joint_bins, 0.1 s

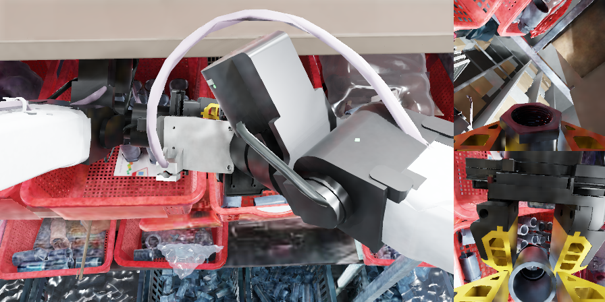R joints 40 82 65 -28 14 -59, 331 -1 244, 67 26 -69, 73 -5 69, 33. L joints -11 107 64 -2 76 -93, 361 -4 213, -1 -98 -18, 72 -13 68, 33. Camera 50 14 616, 58 -2 -82, -3 -100 0

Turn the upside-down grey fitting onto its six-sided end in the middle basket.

128 128 128 128 128 128 62 128 128 128 127 128 128 65
